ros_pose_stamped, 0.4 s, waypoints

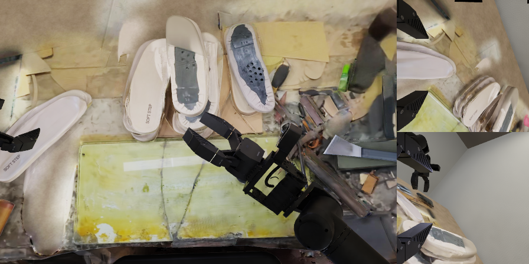R 423 10 238, 58 81 8, 55 -32 -77, 108. L 466 397 147, 47 -35 -81, -62 -78 -3, 108. Camera 151 -7 1094, 27 0 -96, -2 -100 0
right_pose: {position: {x: 0.4234, y: 0.0100, z: 0.2385}, orientation: {x: -0.678, y: -0.021, z: -0.446, w: 0.583}}
right_gripper: {position: 0.1078}
left_pose: {position: {x: 0.4657, y: 0.3969, z: 0.1474}, orientation: {x: 0.895, y: -0.319, z: 0.297, w: 0.090}}
left_gripper: {position: 0.1078}

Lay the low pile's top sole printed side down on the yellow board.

right_pose: {position: {x: 0.3823, y: 0.0489, z: 0.2449}, orientation: {x: -0.598, y: 0.011, z: -0.438, w: 0.671}}
left_pose: {position: {x: 0.4659, y: 0.3970, z: 0.1471}, orientation: {x: 0.895, y: -0.319, z: 0.297, w: 0.090}}
